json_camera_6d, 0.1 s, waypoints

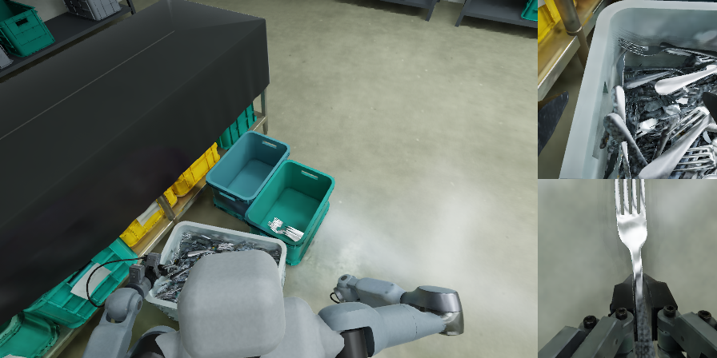R 414 599 1321, 34 61 71, 35 62 -70, 8. L -410 317 1179, 14 -24 96, 99 11 -11, 101. Camera 1471, -3 -62 -79
{"right": {"position": [0.414, 0.599, 1.321], "rotation": [0.870, -0.492, -0.001, 0.351, 0.623, -0.699], "gripper": 0.008}, "left": {"position": [-0.410, 0.317, 1.179], "rotation": [0.080, -0.964, -0.254, 0.987, 0.112, -0.112], "gripper": 0.101}}

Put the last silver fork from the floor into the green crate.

{"right": {"position": [0.400, 0.574, 1.307], "rotation": [0.887, -0.462, -0.002, 0.334, 0.643, -0.689], "gripper": 0.000}, "left": {"position": [-0.410, 0.317, 1.179], "rotation": [0.080, -0.964, -0.254, 0.987, 0.112, -0.112], "gripper": 0.101}}
